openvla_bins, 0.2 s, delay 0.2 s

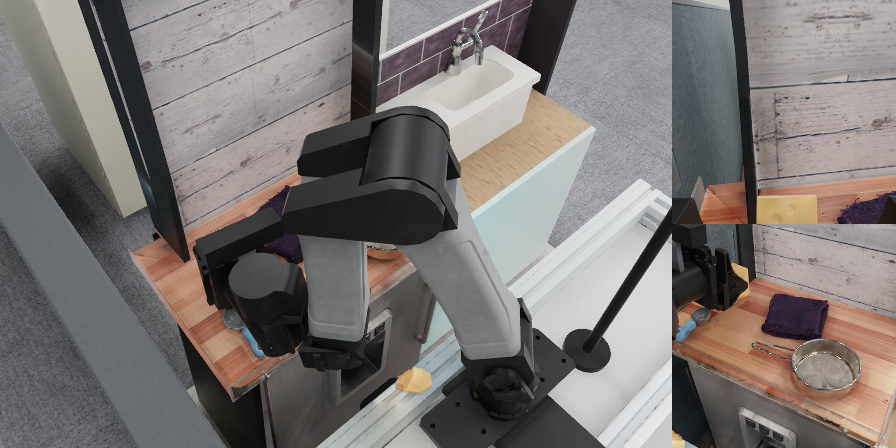R -157 43 822, -54 -58 61, 84 -40 37, 33. Camera 706, 0 -64 -77

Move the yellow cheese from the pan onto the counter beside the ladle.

128 128 128 127 128 128 76
